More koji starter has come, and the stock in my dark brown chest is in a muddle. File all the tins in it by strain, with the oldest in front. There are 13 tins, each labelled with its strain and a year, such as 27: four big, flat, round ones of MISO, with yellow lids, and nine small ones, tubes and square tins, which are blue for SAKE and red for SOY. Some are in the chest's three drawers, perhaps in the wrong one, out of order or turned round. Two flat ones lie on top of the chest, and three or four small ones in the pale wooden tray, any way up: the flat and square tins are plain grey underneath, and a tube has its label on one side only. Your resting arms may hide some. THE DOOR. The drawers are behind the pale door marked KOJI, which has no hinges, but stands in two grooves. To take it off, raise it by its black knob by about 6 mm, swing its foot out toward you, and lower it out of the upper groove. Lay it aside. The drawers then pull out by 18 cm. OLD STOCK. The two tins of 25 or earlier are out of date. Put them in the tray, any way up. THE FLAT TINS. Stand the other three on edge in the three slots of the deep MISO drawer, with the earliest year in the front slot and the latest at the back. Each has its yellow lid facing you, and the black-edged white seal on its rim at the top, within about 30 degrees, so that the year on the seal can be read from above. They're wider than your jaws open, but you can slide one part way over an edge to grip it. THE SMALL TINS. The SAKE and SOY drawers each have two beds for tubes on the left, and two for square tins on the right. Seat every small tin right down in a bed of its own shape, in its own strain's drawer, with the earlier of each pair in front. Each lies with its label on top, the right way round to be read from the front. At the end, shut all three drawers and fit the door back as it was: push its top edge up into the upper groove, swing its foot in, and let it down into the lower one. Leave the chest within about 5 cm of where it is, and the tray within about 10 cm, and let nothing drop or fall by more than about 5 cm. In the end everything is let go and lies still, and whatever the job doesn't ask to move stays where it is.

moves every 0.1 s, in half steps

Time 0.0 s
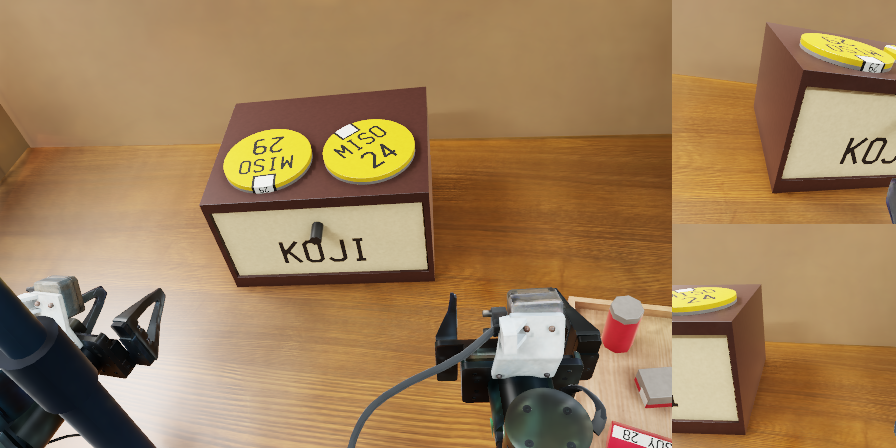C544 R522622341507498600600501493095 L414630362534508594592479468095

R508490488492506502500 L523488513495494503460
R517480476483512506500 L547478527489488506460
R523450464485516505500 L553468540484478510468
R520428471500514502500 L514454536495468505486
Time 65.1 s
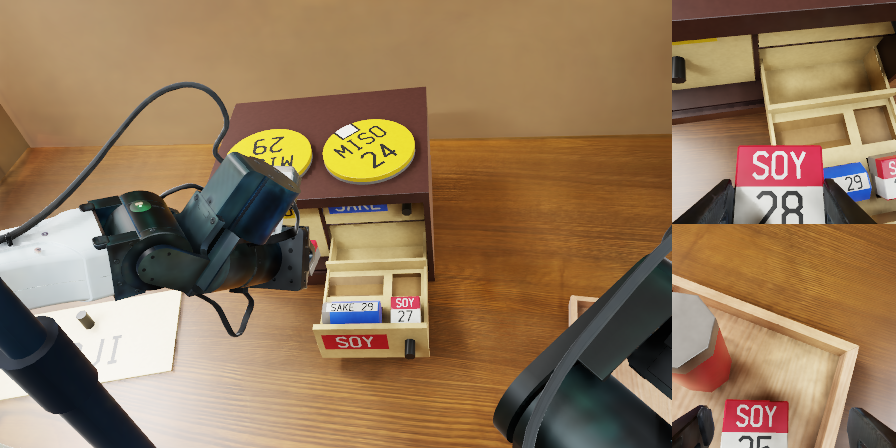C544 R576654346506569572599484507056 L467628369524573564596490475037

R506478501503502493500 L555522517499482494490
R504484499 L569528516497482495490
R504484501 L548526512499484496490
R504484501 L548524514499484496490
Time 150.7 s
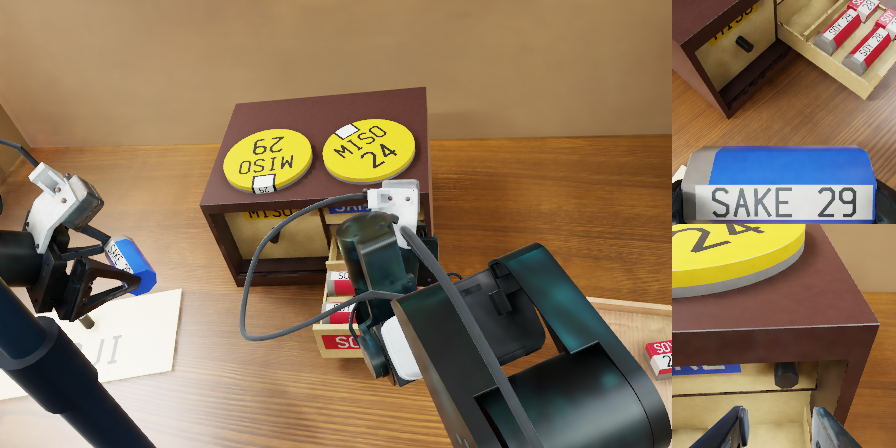C544 R499637386517529594598498483027 L418615361560567543559498419075

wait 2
R505504513
R509508525502502500500
R507508521
R504508518
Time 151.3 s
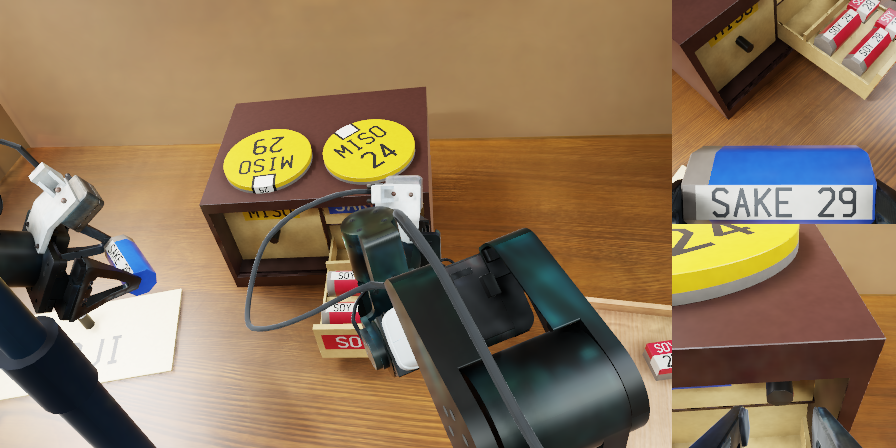C544 R500639389518528594598498481027 L418615361560567543559498419075

R502504520
R503502516
R503504514
R501504514
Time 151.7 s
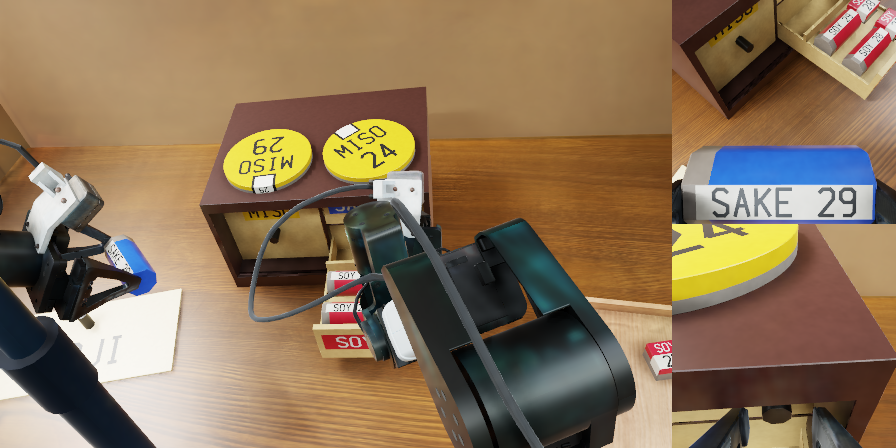C544 R501639392519528594598498481027 L418615361560567543559498419075

R501504514
R501506514
R501506514
R501506516
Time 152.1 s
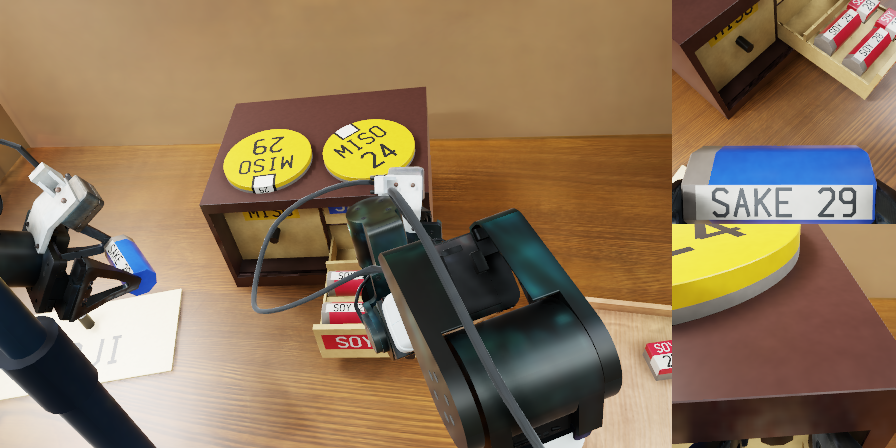C544 R501640394518528594598498481027 L418615361560567543559498419075

R500502510
R501500504
hold
hold
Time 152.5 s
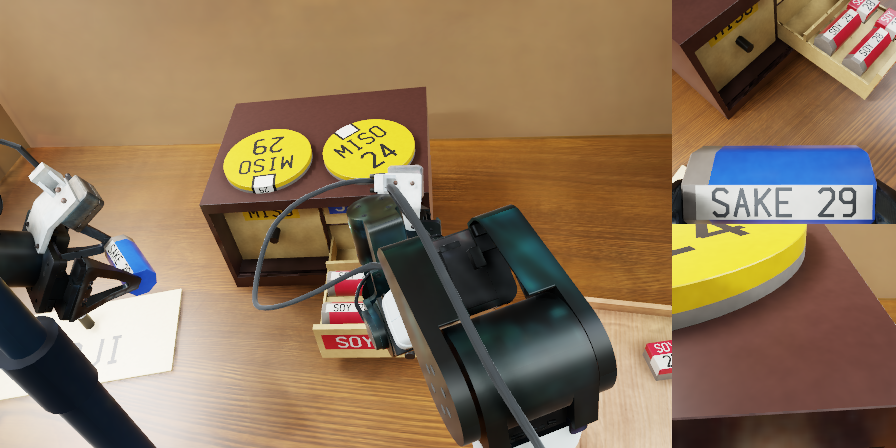C544 R501640395518528594598498482027 L418615361560567543559498419075

R502500500500500500474
R502500500500500500474
R500500500500500500488
R500500500500500500488
R500500500500500500487
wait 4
R498500470
R493502440
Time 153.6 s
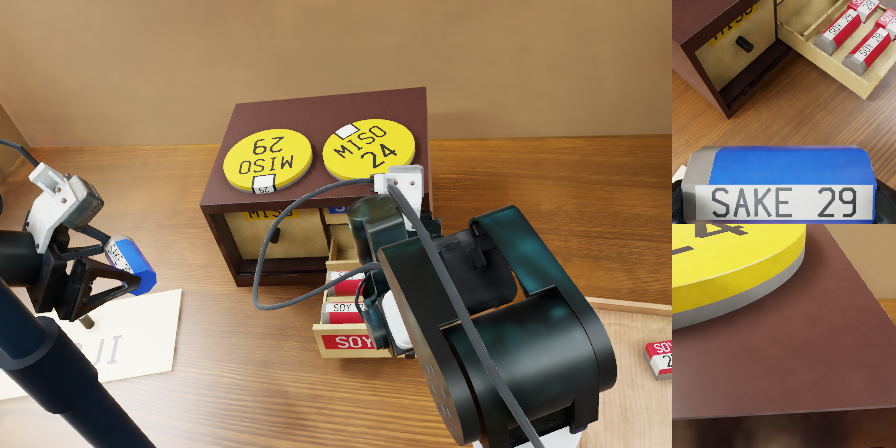C544 R501640394517528594598498482014 L418615361560567543559498419075

R494504424498500500490
R497504407496504501490
R495504401497506503490
R496504405497506503490
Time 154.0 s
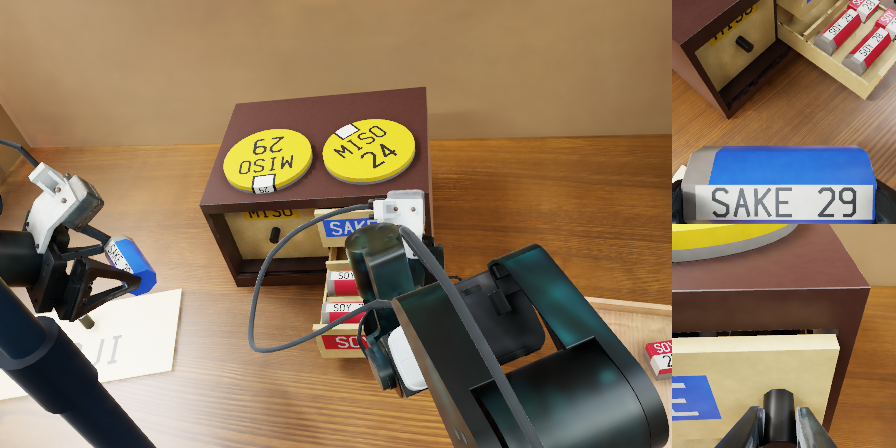C544 R500640382516530594599498484014 L418615361560567543559498419075

R496504405498506502490
R496504403498508502490
R495504407498508502490
R495504411498506502490
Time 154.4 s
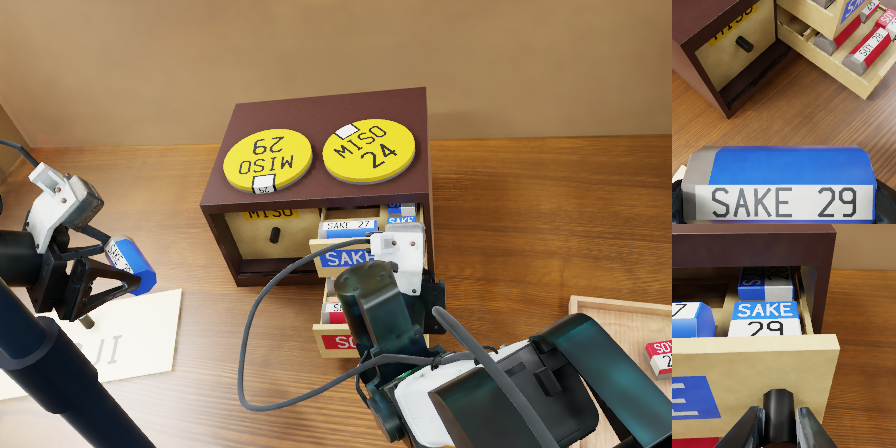C544 R499640369516531594599497484014 L418615361560567543559498419075

R497504417498506502490
R496504423
R498504435500506502490
R501504455
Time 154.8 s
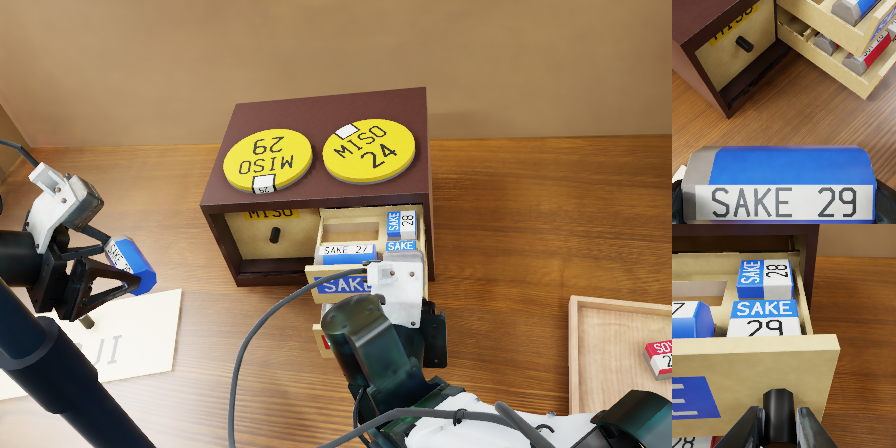C544 R498640359517533593599497483014 L418615361560567543559498419075

R500504461
R500504463
R500504461
R502504469
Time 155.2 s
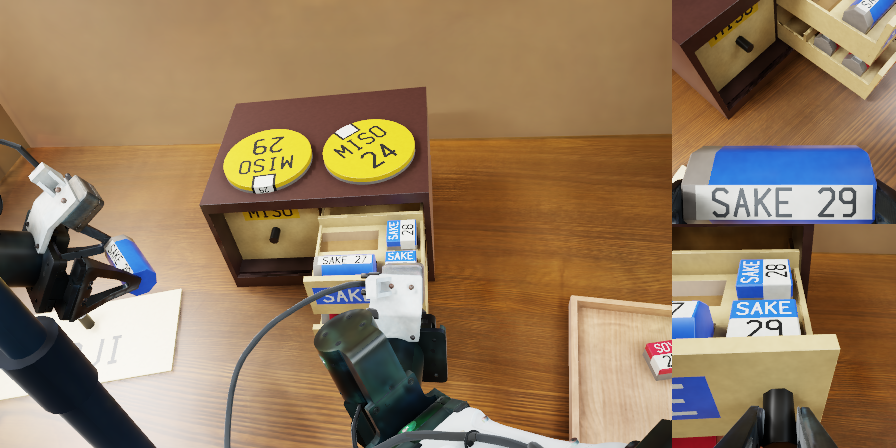C544 R497640355517533593598497483014 L418615361560567543559498419075

R502504471
R500504471
R502504469
R502504469
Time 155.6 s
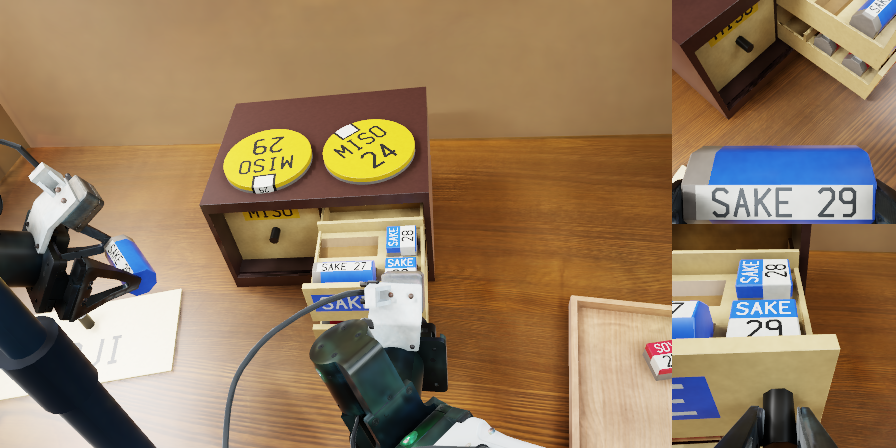C544 R497640352518533593598496483014 L418615361560567543559498419075

R500504473
R502504479
R503504485
R503504485
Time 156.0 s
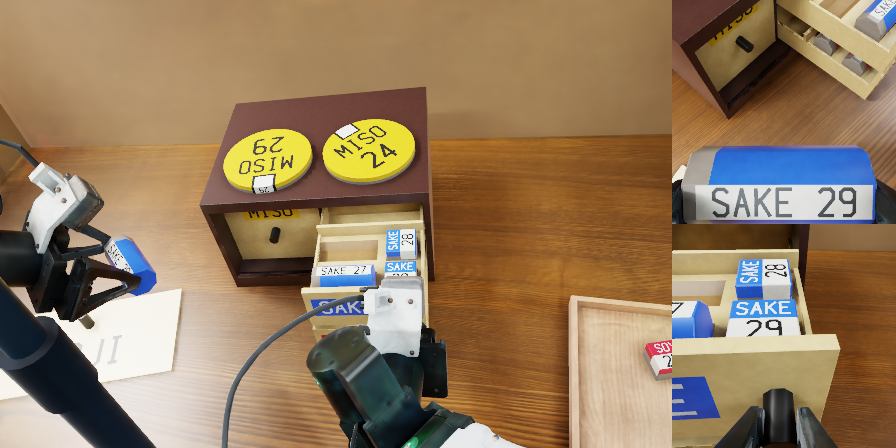C544 R497640351518533593598496482014 L418615361560567543559498419075

R503504487
R503504487
R504504489
R503504493
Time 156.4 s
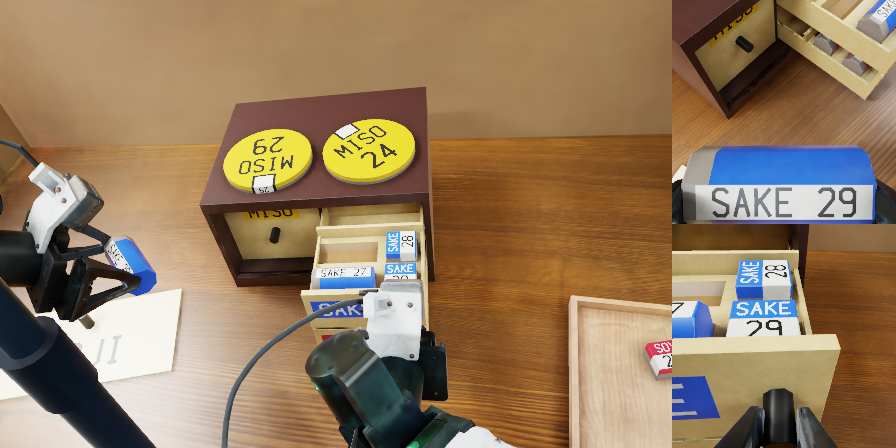C544 R497640350518532593598496482014 L418615361560567543559498419075

R503504493
R503504493
R503504493
R503504493
R503504493
R503504493
R503504493
R503504493
R503504493
R503504493503502503535
R503504493503502503535
R507506494500502502524
R508508498
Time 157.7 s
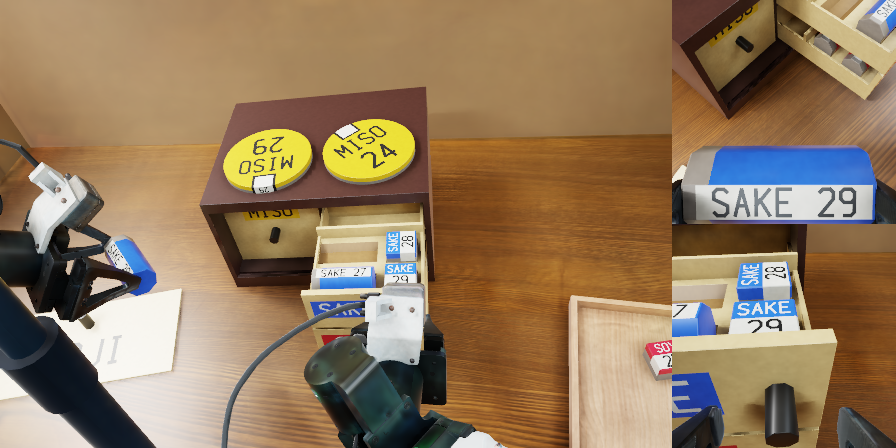C544 R496640350518531593598499481048 L418615361560567543559498419075

R504506499
R504506499
R501478485
R498448470
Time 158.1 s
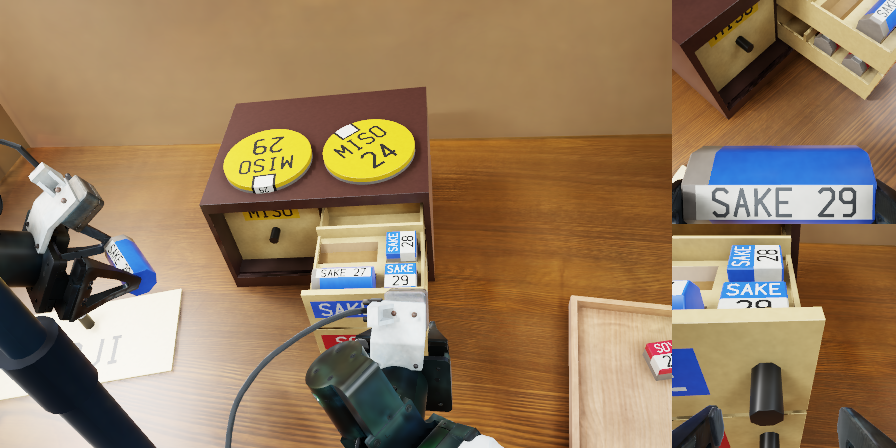C544 R498642347519535592598493482048 L418615361560567543559498419075

R491402488496498509500
R485366515494498520500
R483382536481496525500
R483414546469492525500
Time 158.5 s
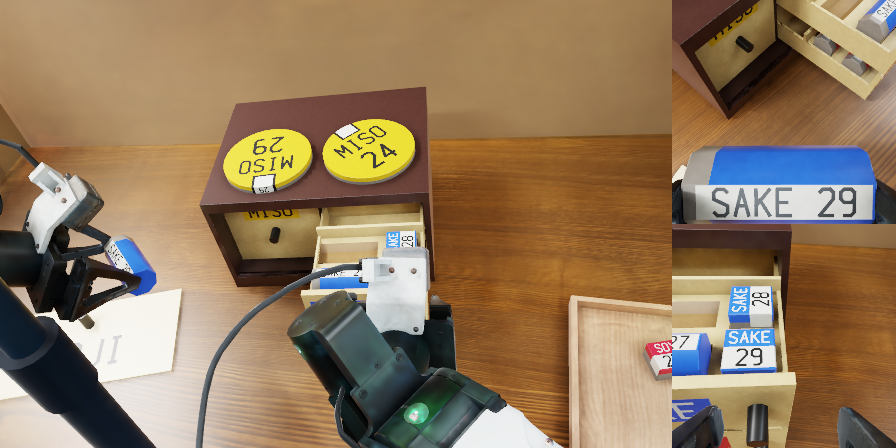C544 R499626347520544588598493481048 L418615361560567543559498419075

R478448552461488527500
R472468553456484526500
R468482552454480526500
R468484552456480526500
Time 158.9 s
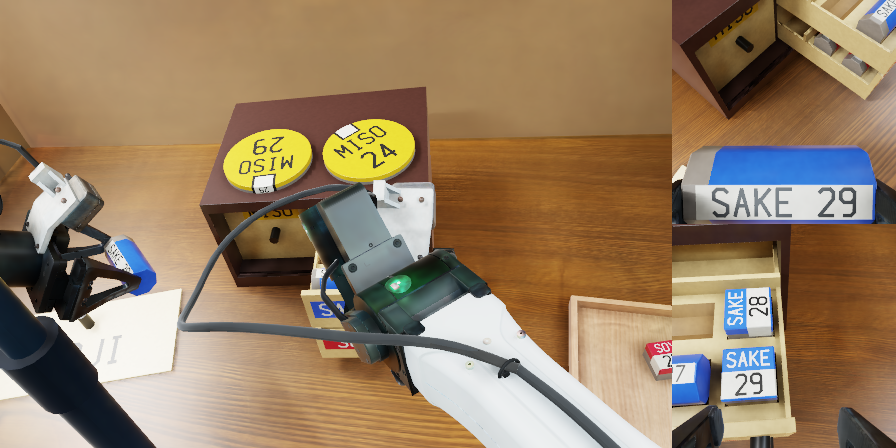C544 R500623354515568572598497482048 L418615361560567543559498419075

R468496550456478524500
R471506545460478523500
R473504536471480518500
R473504526483484514500
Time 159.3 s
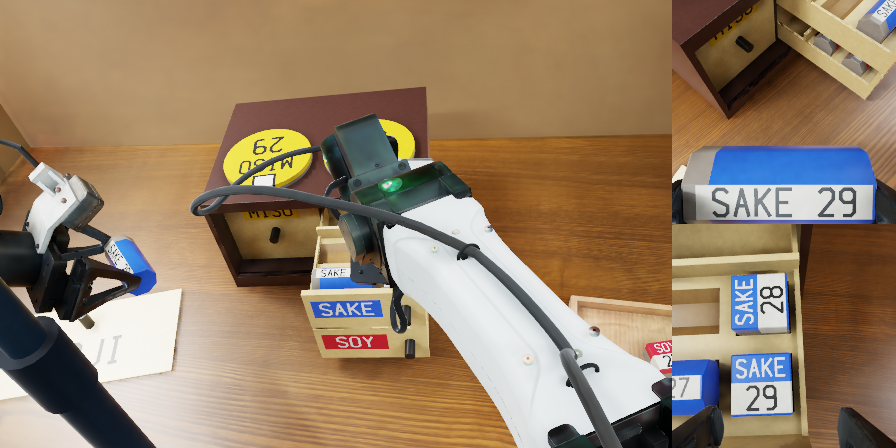C544 R499627360507583555599501486048 L418615361560567543559498419075

R476504520490486508500
R483506516491490506500
R489504515493492504500
R489502517495494503500
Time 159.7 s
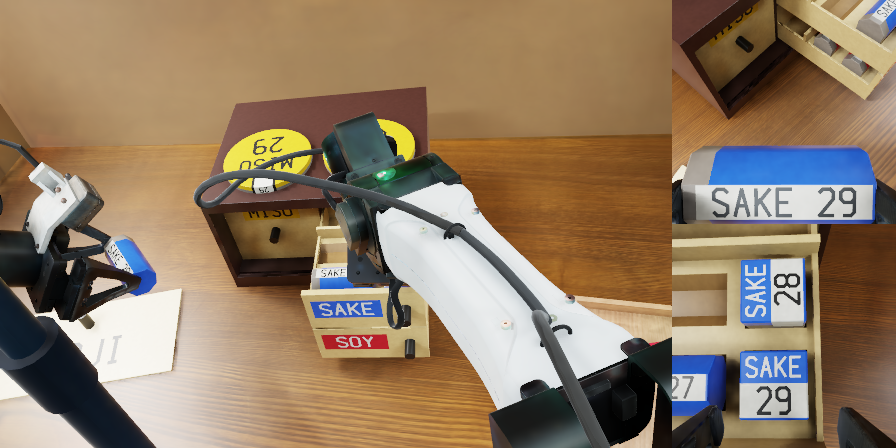C544 R497630360504586550599502489048 L418615361560567543559498419075

R492500518495494503500
R492500518494494501500
R491498516497494503500
R491492516498494502500
